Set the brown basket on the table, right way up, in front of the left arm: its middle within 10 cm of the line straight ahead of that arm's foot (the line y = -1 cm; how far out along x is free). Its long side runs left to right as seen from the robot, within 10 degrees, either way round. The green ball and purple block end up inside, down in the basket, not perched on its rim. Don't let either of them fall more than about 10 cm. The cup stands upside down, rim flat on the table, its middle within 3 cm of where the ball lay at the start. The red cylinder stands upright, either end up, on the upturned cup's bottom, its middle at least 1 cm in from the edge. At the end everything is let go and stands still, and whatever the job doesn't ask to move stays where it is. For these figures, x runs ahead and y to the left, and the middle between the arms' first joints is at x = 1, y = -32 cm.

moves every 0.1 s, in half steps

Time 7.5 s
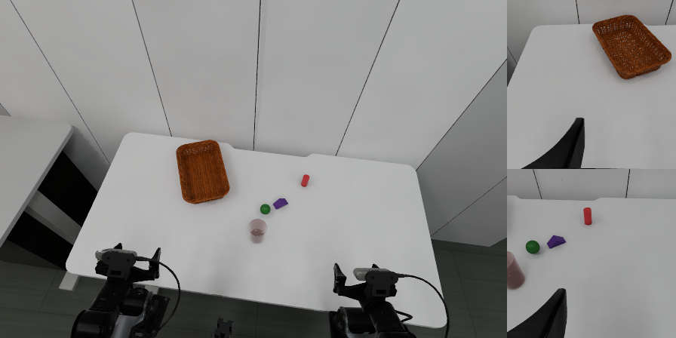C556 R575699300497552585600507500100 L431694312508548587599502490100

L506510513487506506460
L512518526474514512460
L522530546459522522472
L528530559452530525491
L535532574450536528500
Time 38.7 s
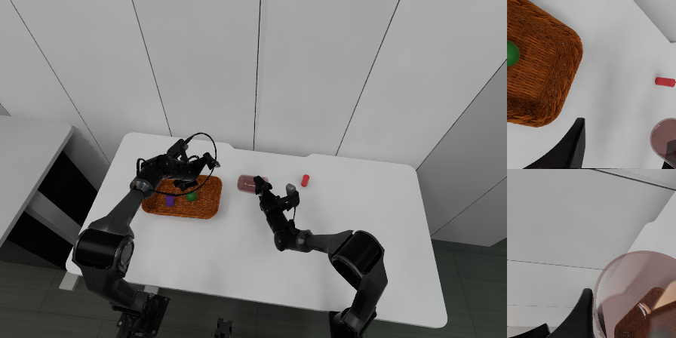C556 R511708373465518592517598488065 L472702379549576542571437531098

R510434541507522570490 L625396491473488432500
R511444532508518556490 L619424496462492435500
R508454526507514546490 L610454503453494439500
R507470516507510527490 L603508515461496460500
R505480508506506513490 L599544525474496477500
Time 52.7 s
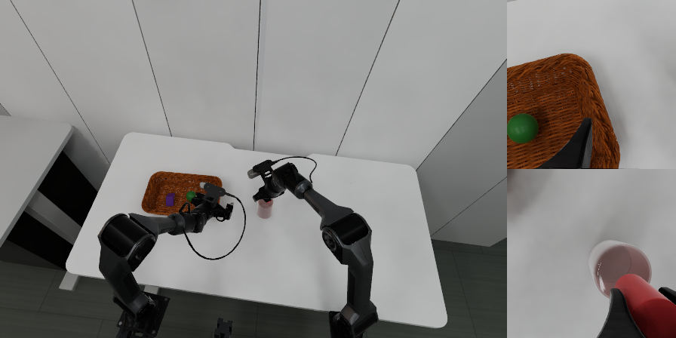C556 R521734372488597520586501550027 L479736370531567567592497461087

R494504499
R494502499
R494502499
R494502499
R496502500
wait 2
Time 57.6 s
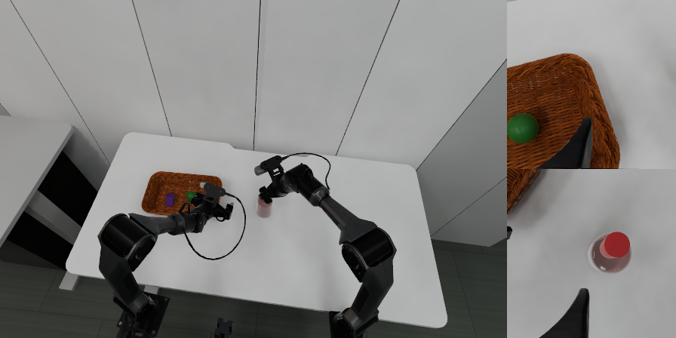C556 R524717367482593531587500549070 L479736370531567567592497461087

R508496502
R505496503
R503496502
hold
hold
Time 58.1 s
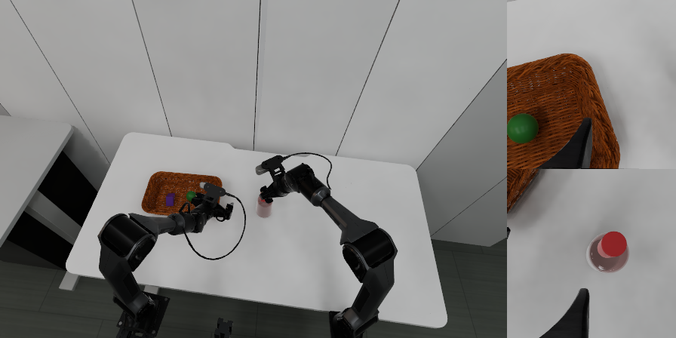C556 R525716367482593531587500549070 L479736370531567567592497461087

hold
hold
hold
hold
hold
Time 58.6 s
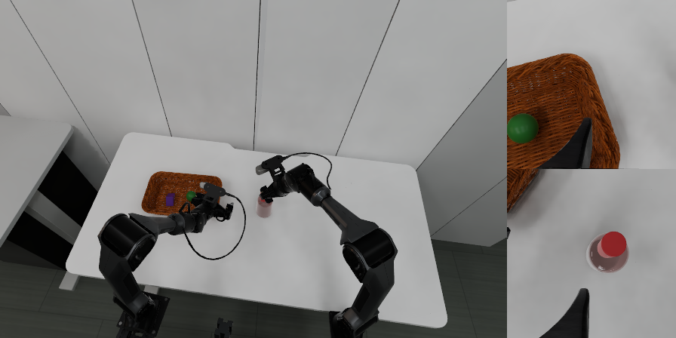C556 R525716367482593531587500548070 L479736370531567567592497461087

hold
hold
hold
hold
hold
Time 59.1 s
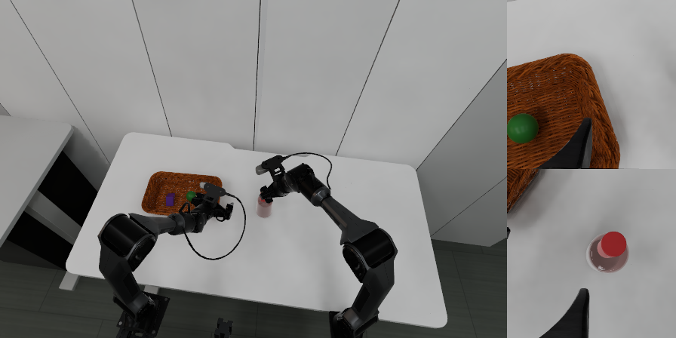C556 R525716367482593531587500548070 L479736370531567567592497461087

hold
hold
hold
hold
hold
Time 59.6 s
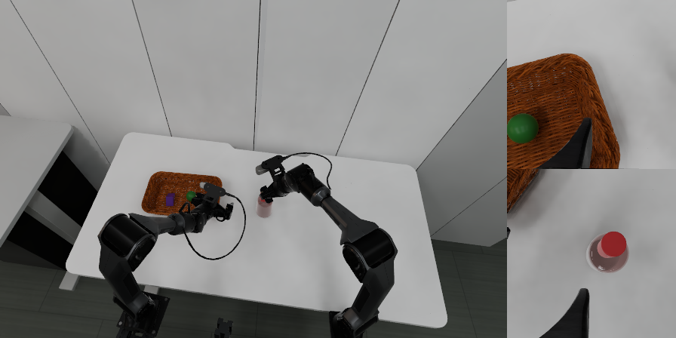C556 R525716367482593531587500548070 L479736370531567567592497461087

done
